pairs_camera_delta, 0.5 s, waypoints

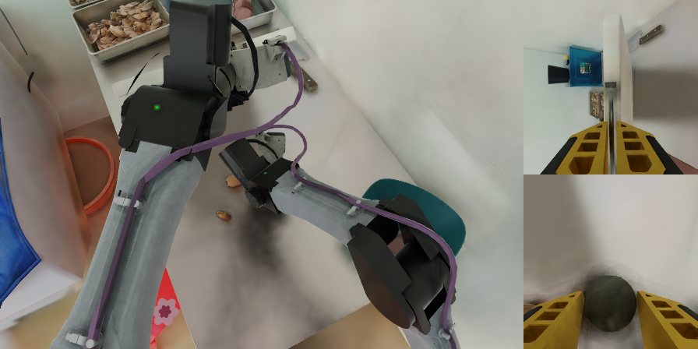R 29 -3 818, 17 -18 97, 99 4 -16, 49. L -56 -174 537, 7 -52 85, 24 83 50, 4. Camera 750, 0 -47 -88

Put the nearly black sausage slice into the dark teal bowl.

R: position x=+136 y=+31 z=-181 rotation rx=-12.7 ry=-2.9 rz=+15.4 grip=-5 | L: position x=+0 y=-8 z=-7 rotation rx=+2.6 ry=+0.5 rz=-0.3 grip=-4
